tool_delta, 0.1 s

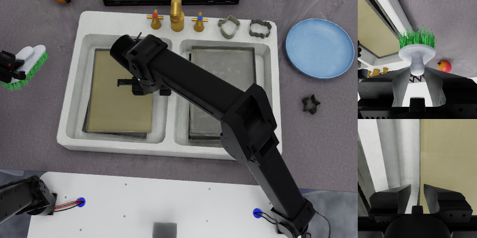R -63 778 339, 1 99 16, -100 1 2, 24. L -353 595 328, 25 83 49, -91 3 41, 23. Camera 816, 1 95 31, 100 -1 0

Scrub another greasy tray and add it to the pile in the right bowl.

R500500500500500500497 L500500500500500500477
